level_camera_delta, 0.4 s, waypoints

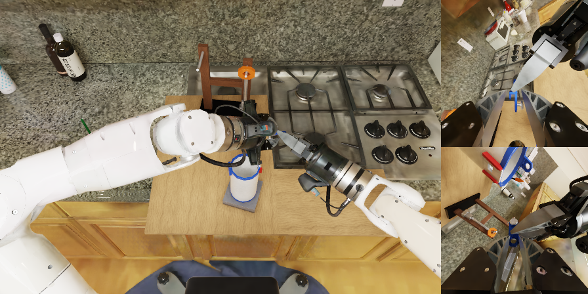R 138 615 461, -75 -4 66, -40 -77 -50, 18. L 115 619 465, 68 60 42, 8 51 -86, 27. Camera 877, -2 82 57, 100 3 0

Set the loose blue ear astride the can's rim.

R500500500500500500482 L435467480500499500501
